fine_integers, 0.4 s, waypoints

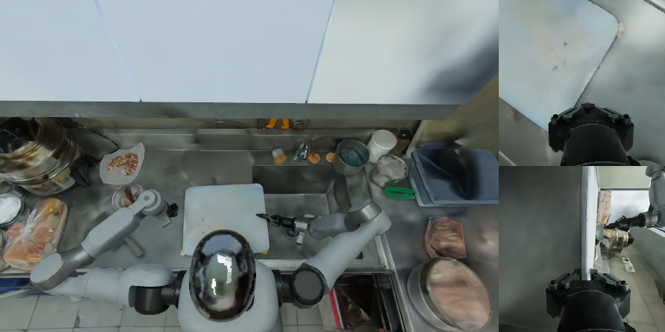R 379 -113 6, 29 95 -15, -1 16 99, 18. L 363 278 59, 21 -13 -97, -55 80 -22, 0. Camera -97 -39 1279, 52 -2 -86, -1 -100 2
37940,-11295,570,2617,22128,18769,1777,36270,27768,5912,-8921,28300,-2768,0

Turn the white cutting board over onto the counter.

37936,-10943,7399,2182,23455,16721,0,35897,26631,10519,-6052,28146,-4930,1118
